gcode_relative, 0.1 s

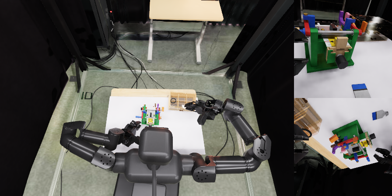R 403 -241 277, 31 71 -64, 34 55 77, 13. L 318 101 107, 67 -53 -53, -57 10 -82, 28. Camera -88 36 1337, 46 1 -89, 3 -100 1

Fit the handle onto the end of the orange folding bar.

T1 G91 G1 X0.0 Y0.0 Z0.0 A0.0 B0.0 C0.0 S12.7
T2 G91 G1 X-6.0 Y0.5 Z-11.4 A3.0 B3.1 C-0.7 S28.3
